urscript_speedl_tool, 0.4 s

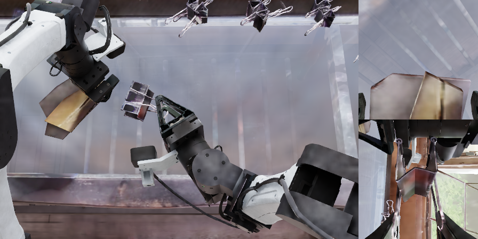R -57 739 283, -53 9 84, -5 -100 7, 38. L -225 849 383, -1 100 -1, 75 0 -66, 97. Camera 864, -4 94 33, 100 4 0

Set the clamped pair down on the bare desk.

speedl(in_tool([0.000, 0.000, 0.000, 0.00, 0.00, 0.00]), a=5) # right
rq_move(180) # right
speedl(in_tool([0.000, 0.000, 0.004, 0.00, 0.01, 0.00]), a=5) # left
rq_move(66) # left
